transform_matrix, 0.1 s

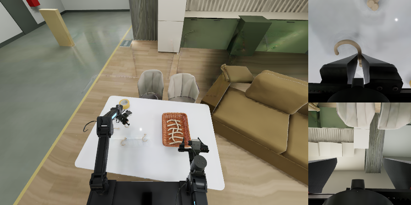R 247 -269 322, 99 -7 -13, 7 100 -3, 86. L 540 240 36, 16 -21 -97, 70 71 -4, 7. Camera -90 -53 1052, 66 2 -75, 1 -100 -1
right matrix: -0.132 0.068 0.989 0.247 -0.023 0.997 -0.071 -0.269 -0.991 -0.032 -0.130 0.322; gripper: 0.086
left matrix: -0.694 0.702 0.160 0.540 0.672 0.711 -0.206 0.240 -0.258 -0.036 -0.965 0.036; gripper: 0.007

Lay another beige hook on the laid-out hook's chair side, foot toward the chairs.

left matrix: -0.708 0.680 0.188 0.542 0.654 0.733 -0.188 0.218 -0.266 -0.010 -0.964 0.046; gripper: 0.000
